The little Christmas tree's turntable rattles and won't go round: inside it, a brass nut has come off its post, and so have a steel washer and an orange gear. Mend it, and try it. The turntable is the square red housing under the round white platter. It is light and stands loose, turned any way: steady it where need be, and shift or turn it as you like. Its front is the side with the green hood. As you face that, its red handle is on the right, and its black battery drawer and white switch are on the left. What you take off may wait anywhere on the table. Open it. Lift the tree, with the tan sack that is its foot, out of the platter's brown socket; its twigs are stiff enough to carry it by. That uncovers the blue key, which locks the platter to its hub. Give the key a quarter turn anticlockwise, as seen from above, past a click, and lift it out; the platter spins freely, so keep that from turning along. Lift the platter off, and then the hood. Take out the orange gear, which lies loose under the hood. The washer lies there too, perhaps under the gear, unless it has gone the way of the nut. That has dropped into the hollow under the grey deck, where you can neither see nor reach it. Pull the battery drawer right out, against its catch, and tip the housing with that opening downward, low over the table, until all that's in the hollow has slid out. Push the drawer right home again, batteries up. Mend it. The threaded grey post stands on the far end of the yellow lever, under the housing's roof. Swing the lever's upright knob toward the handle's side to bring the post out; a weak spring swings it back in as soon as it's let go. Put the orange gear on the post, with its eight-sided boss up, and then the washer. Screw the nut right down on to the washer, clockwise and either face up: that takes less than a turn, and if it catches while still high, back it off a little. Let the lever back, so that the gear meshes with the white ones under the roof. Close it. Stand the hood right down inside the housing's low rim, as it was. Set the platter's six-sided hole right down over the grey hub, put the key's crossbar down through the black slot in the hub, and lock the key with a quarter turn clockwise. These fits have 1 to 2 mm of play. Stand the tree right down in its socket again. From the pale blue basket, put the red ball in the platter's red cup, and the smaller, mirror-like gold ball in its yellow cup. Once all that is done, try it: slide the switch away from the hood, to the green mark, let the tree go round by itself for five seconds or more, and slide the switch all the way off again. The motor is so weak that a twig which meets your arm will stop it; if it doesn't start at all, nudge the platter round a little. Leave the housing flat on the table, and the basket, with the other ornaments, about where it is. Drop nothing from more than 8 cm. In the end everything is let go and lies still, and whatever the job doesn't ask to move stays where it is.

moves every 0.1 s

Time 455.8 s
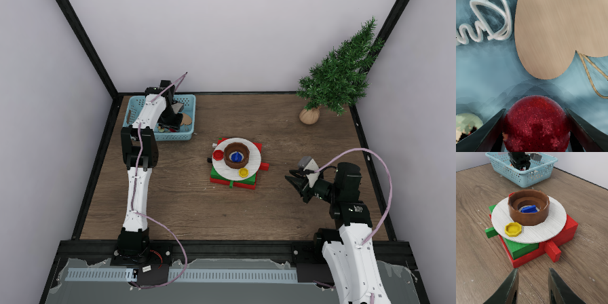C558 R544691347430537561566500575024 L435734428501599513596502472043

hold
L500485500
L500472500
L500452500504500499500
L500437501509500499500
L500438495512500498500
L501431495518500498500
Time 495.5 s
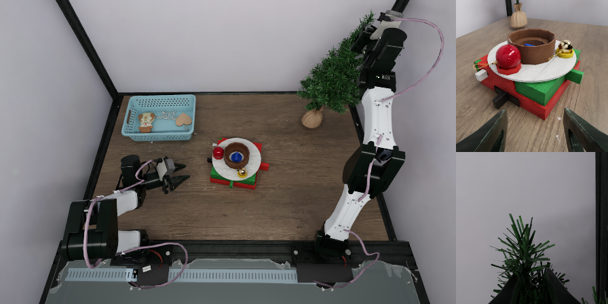C558 R607623443513498599597522488019 L459707360590523538539501408043

R477433478513497501490
R468429472514495501490
R476437474514496501490
R468425465515495502490
R475422465517497501490
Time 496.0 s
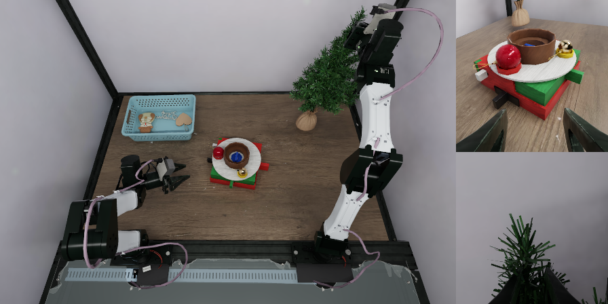C558 R598620442507504600597522492019 L459707360590523538539501408043

R481422466519498501490
R489426469521499501490
R496431472521500501490
R480422463520498501490
R480422464520498501490
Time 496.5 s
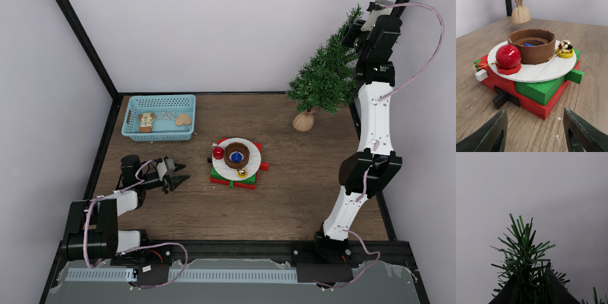C558 R594616439505504600597522495019 L459707360590523538539501408043

R483425465520498501490
R488434471519499501490
R479435468516497502490
R470439467514496502490
R460438463514494502490
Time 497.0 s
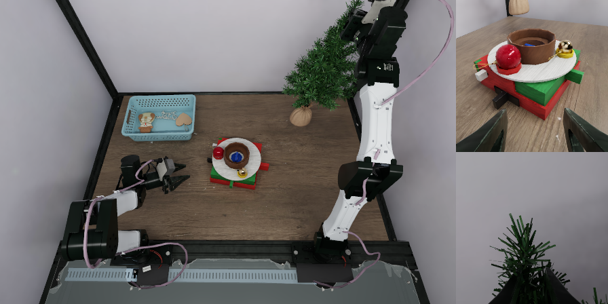C558 R586605432501499600598522500019 L459707360590523538539501408043

R456440461514493503490
R470447466513496503490
R475447465513497503490
R476447465514498503490
R470447462514498503490
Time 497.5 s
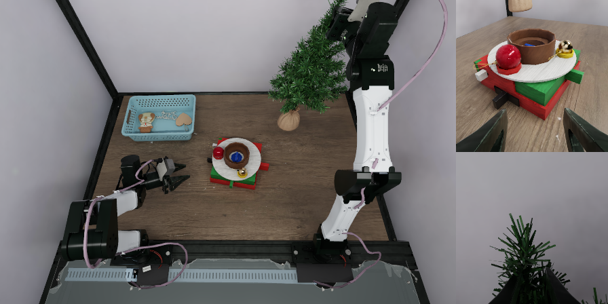C558 R571599425492500600597522508019 L459707360590523538539501408043

R477449466514499503490
R474450464515497504490
R475450464515497504490
R472453464514497505490
R469458464513497505490
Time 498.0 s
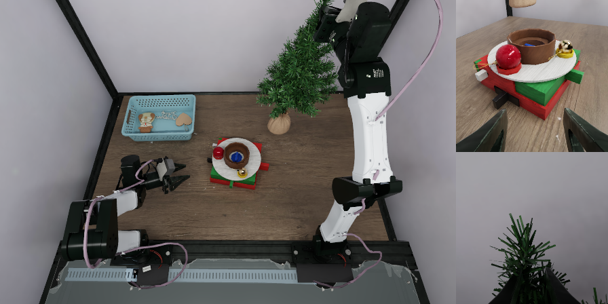C558 R558593416484498599596521516019 L459707360590523538539501408043

R465464465512496505490
R472467470512497505490
R474470471511498505490
R474472473511499506490
R477473477511500506490
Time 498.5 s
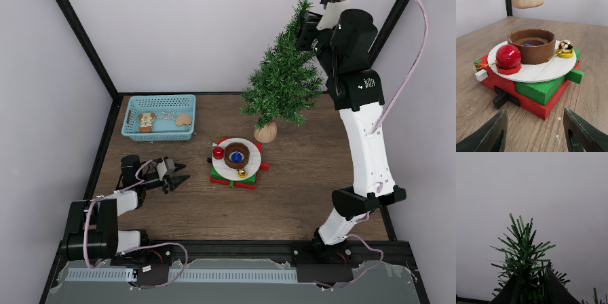C558 R543591405476498597595521524019 L459707360590523538539501408043

R473473475511498506490
R473471475512498507490
R478470477512499507490
R476469475512499508490
R477467475512499508490
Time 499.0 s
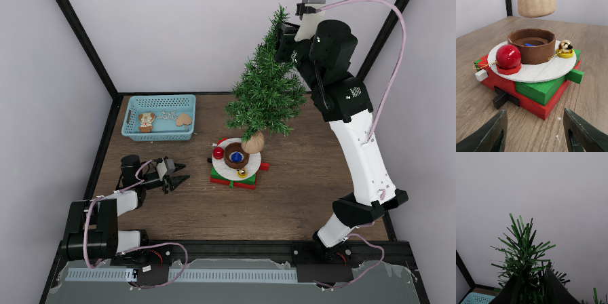C558 R528592397468500595593520531019 L459707360590523538539501408043

R483468479512500508490
R488469483512500509490
R495471488511502509490
R498474490511502509490
R499476492512503509490
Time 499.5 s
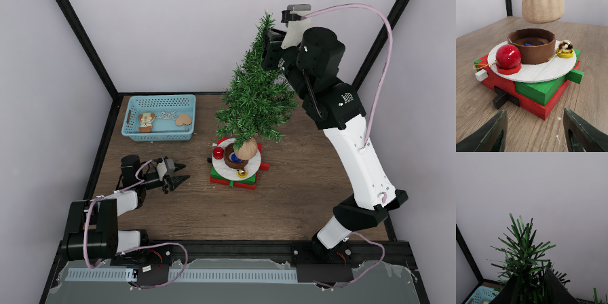C558 R521594392465501594592519534019 L459707360590523538539501408043

R500480492512502510490
R502479494513502510490
R505474495514502511490
R507469496514502512490
R507467495515502512490
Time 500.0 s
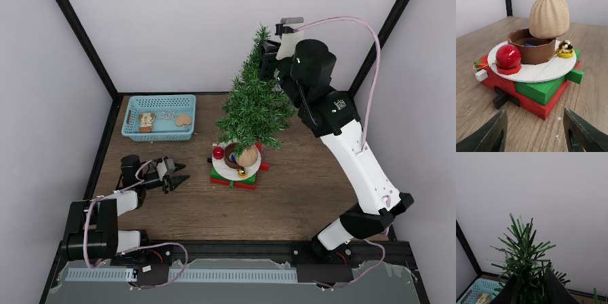C558 R519600392465503594592518534019 L459707360590523538539501408043

R507467495515502512490
R506470496514502512490
R505473497513502511490
R504472498513502511490
R504472499512502511490
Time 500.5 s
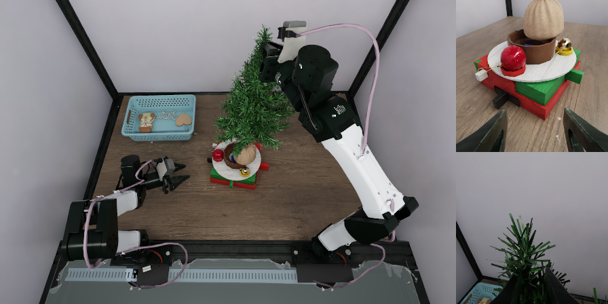C558 R520600391465499594592519534018 L459707360590523538539501408043

R503472499511502510490
R503472499511501510490
R503473499511501510490
R503472499511501510490
R503472499510501510490
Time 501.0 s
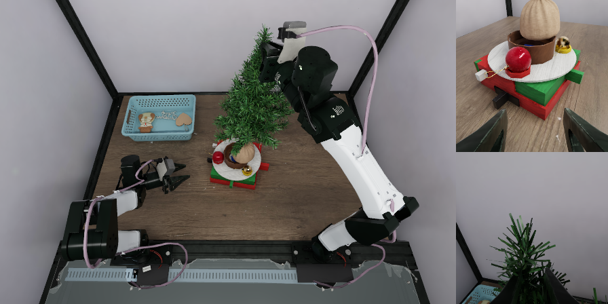C558 R520600391466498594592519534018 L459707360590523538539501408043

R503472498510501509490
R503474498509501509490
R503475498509501508490
R502479498508500507490
R501482498506500505490
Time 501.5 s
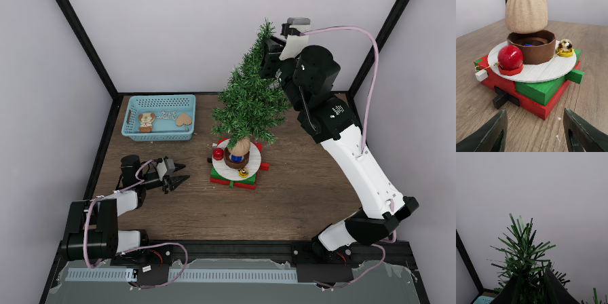C558 R521596391467491594592522534018 L459707360590523538539501408043

R500487498504500504490
R500491498503500502490
R500494498
R500496499
R501497499
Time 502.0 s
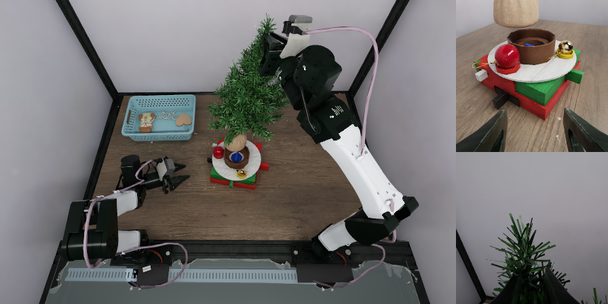C558 R521594391467488594591523535018 L459707360590523538539501408043

R501498499
hold
R501498499
R501498499
R500498499
hold
R501498499
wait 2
R501499497499499500490
R501500496498499500490
R502501494497499499490
R502504493495499499490
R500507494495499498490
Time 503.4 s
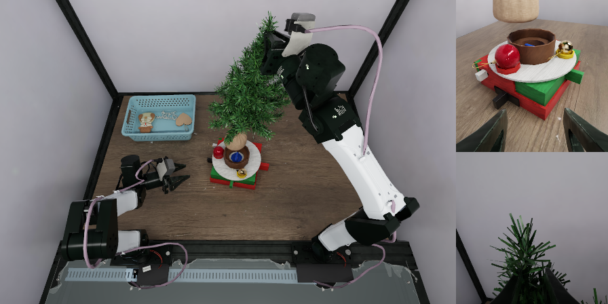C558 R521592390467487594591523535018 L459707360590523538539501408043

R500509496495499498490
R500509498495499499490
R501508498496499499490
R501506498497499500490
R501505498497499500490
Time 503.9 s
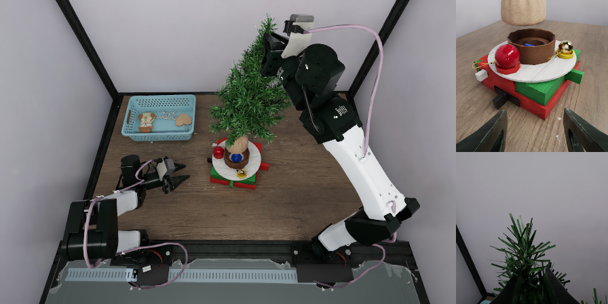C558 R521593389467490594591523535018 L459707360590523538539501408043

R501505498
R501504499
R501503499
hold
hold
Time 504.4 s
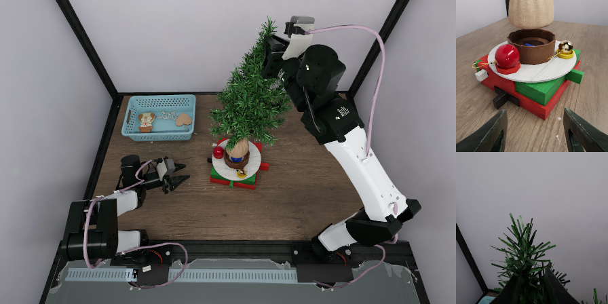C558 R521594389467492594591524534018 L459707360590523538539501408043

hold
hold
hold
R499502501
R498504501
R498507501
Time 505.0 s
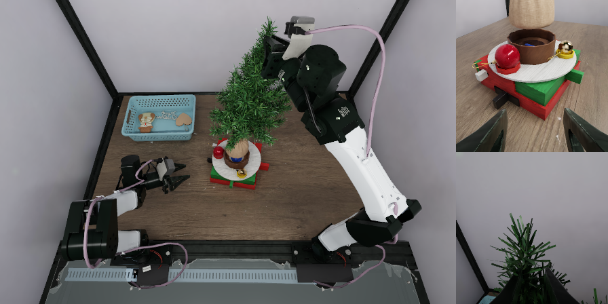C558 R521594388466492594591524535018 L459706360590523538539501408043

R497511502
R497516504
R496518506
R496518506
R497517506
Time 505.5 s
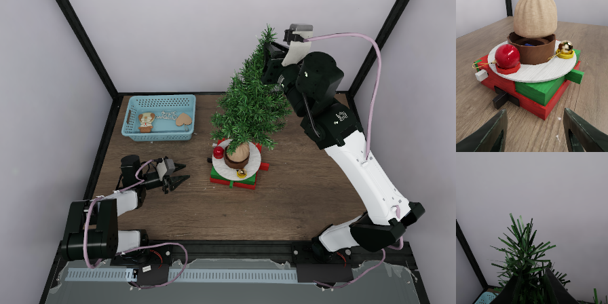C558 R521599388466493594591524535018 L459706360590523538539501408043

R497511505
R498508504
R498507503
R499508503
R499511503
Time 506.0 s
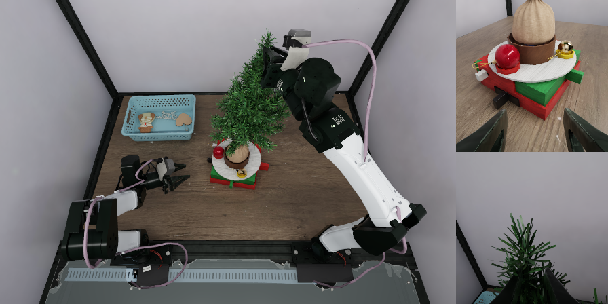C558 R521601388466492594591524535018 L459706360590523538539501408043

R498513504
R497513505
R497510505
R497508505
R498506504
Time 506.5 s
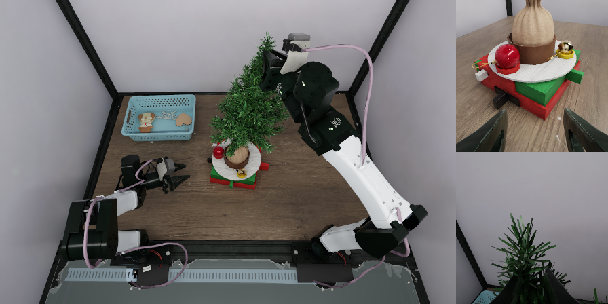C558 R521603388466492594591524535018 L459706360590523538539501408043

R498506504
R498505504
R499503503
hold
hold
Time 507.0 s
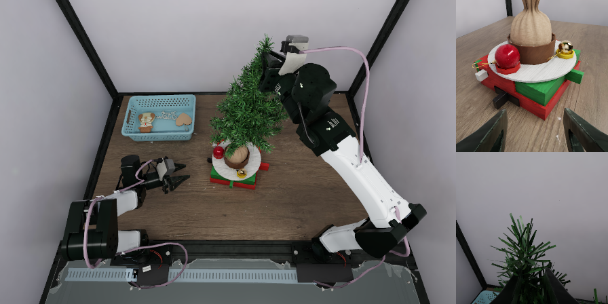C558 R521605389466492594591524535018 L459706360590523538539501408043

hold
R499500501500501500539
R500500501500501500540
R500501501500501499534
R497521505493501493500
R491537512488501489500
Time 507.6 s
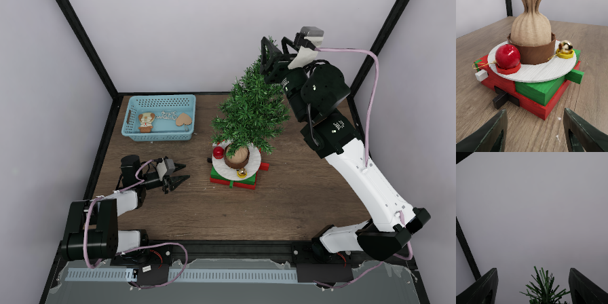C558 R524593385468476592587530538056 L459706360590523538539501408043

R489545515486501487500
R489544514486500487500
R491540511487500488500
R494534507489500490500
R497527504491500492500
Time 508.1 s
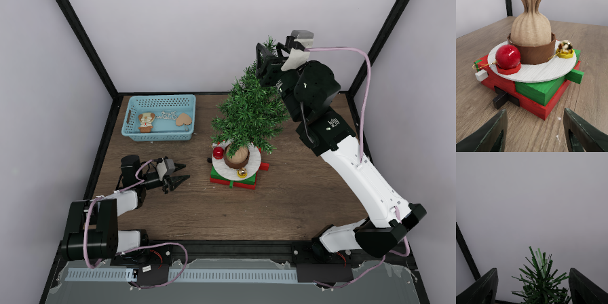C558 R521599388467484593589527536056 L459706360590523538539501408043

R498521503493500494500
R498517502494500495500
R499512501496500497500
R499507501
R500503500
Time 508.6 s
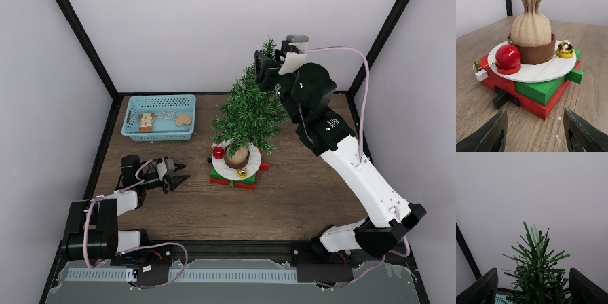C558 R521604389467492594591524534056 L459706360590523538539501408043

R500499500
R500498500
R500497500
R500497499
R500497499
R501497499
R501497500
R501497500
R501497500
R501497500
R501498500
hold
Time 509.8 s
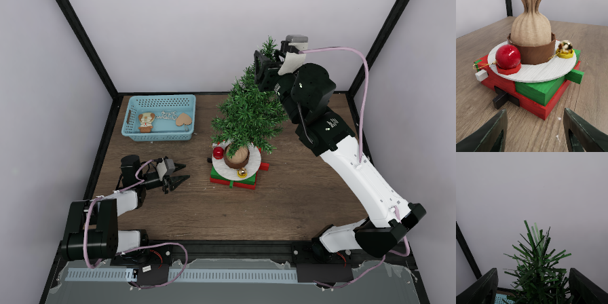C558 R521604389466491594591524535056 L459706360590523538539501408043

hold
hold
hold
R504501489 L502505513500500499495
R508502479 L503509526500500498495
R514503466 L505514538501501498494
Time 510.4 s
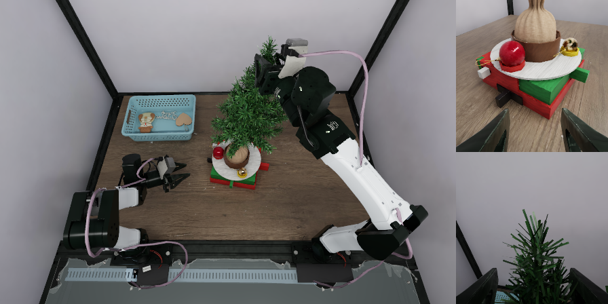C558 R521606387466492594591524535056 L459709364590523538539498408039

R518499456 L506512545503501497494
R517498459 L507505540505501497494
R517502462 L510505539506501497494
R515509466498501497500 L512507538506501497494
R510516476496501496500 L511507531504501497494
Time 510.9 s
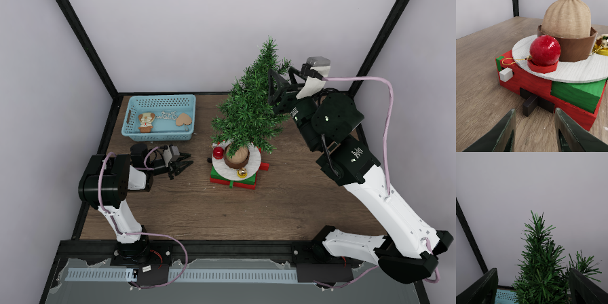C558 R528603369465486593589527537056 L461715379591519536537499407029

R513517479496503494500 L511509529503500497495
R517516482497505494500 L512508526503499497500
R523520487496507491500 L515511528503500496500
R529521490497508490500 L518514528503500496500
R537521497498511488500 L517513526503499496500
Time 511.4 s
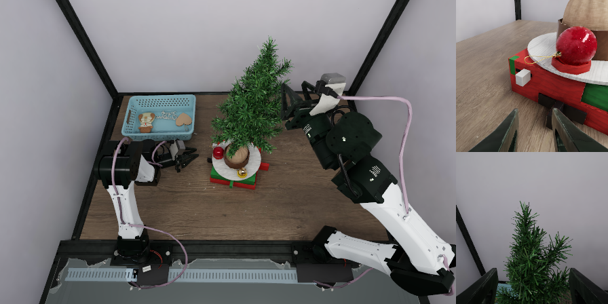C558 R536606362470488594591524533056 L465721389592515535536499407026

R541525502498513486500 L516510523503499496500
R538524506497513486500 L513506519502499496500
R537522505497512486500 L508503513502498497500
R532523506497510486500 L505501507
R529524505496508487500 L503501503
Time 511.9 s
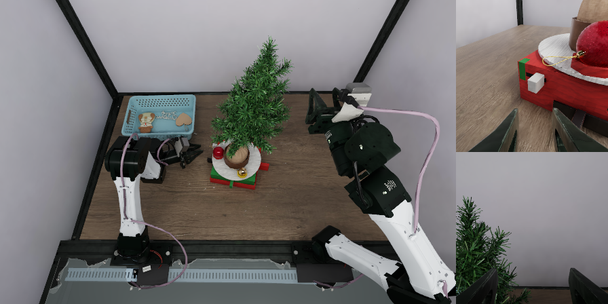C558 R554611362488489599598514513056 L468722394593511535535501406026

R524520503497505488500 L503502502
R512514502497502491500 L504503501
R507513502497500492500 L503504501
R505513502497500493500 L503504501
R507513502497500493500 L502503501
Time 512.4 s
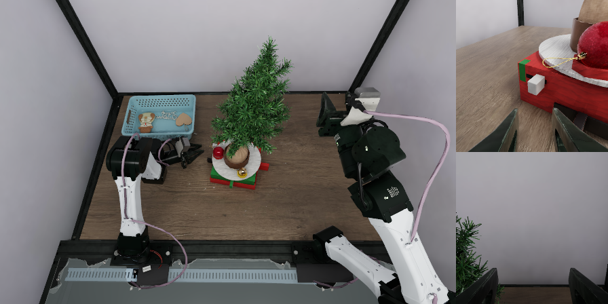C558 R562614362495490599600508506056 L469723394593510536536501407026

R507512502497501494500
R505510502497500494500
R504510502497500494500
R505510502497500495500
R505509502498500495500
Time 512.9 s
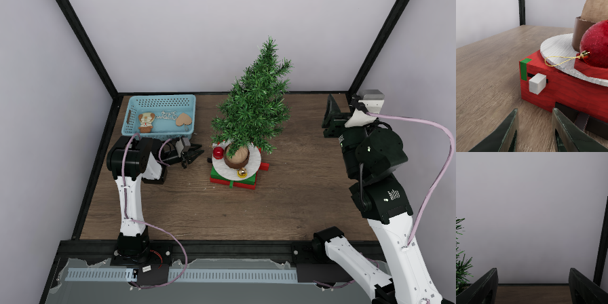C558 R566616362499490600600504502056 L469723394592510537537500407026

R502508502498499496500
R499507502498498496500
R496504501498497497500
R496503501498498497500
R497503501498498498500
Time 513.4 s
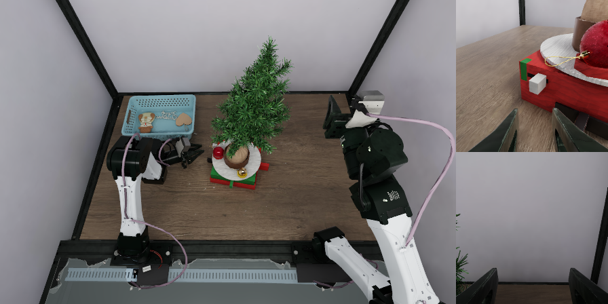C558 R566617363499491600600502502056 L469723394592510537537500407026

R497503501498498498500
R497503501498498498500
R498503501
R499502501
hold
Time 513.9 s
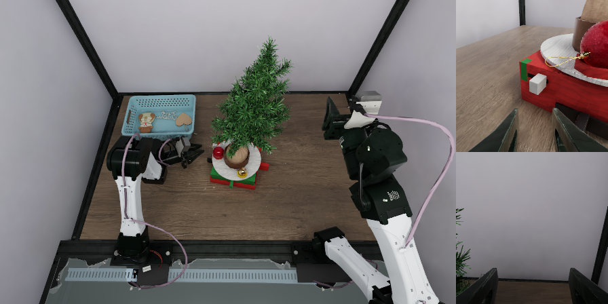C558 R566618363496493600600501504056 L469723394592510537537500407026

hold
R501498500
R501498500
R501497499
R500497499
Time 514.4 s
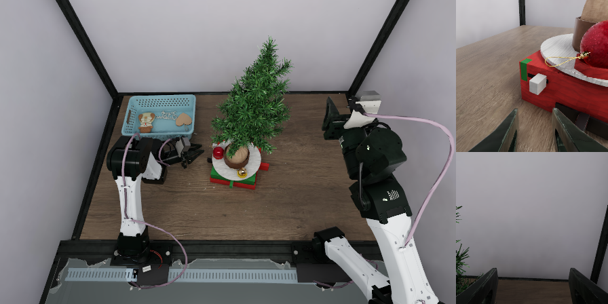C558 R566619363497493600600500503056 L469723394592510537537500407026

R500497499
R500498499
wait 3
L506502502499501500500
L512504503499502500500
L517505505499503500500
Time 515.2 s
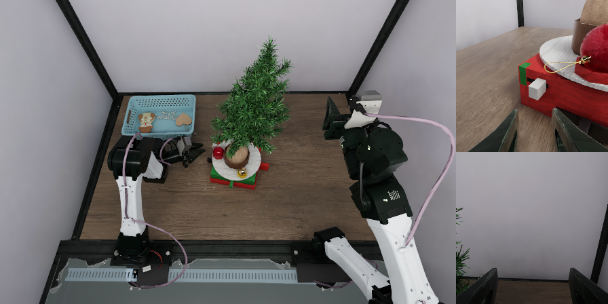C558 R566618363497493600600500503056 L472722395593510535535502406026

L519508505
L512508504
L510507505497499501500
L508506505497498501500
L508506506497498500500
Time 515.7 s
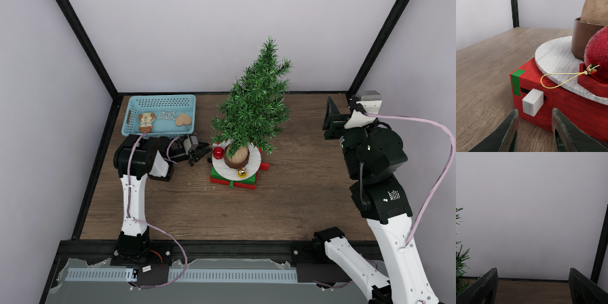C558 R566618363497493600600500503056 L477723396594510533533503405026

L507506504497499500500
L506507504497499500500
L505505504497498500500
L505504505497498500500
L505505504497498500500
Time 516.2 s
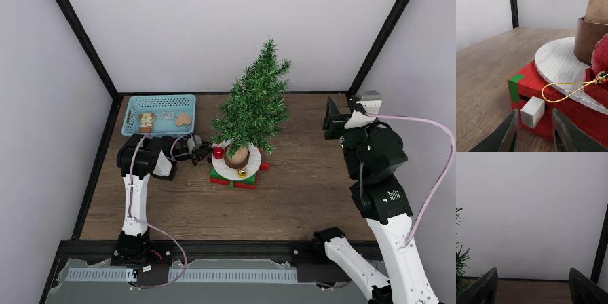C558 R566618363497493600600500503056 L480724397594510533532503405026

L505505504497498500500
L503506503497498500500
L501505502497499500500
L500504502497499500500
L499504502497499500500
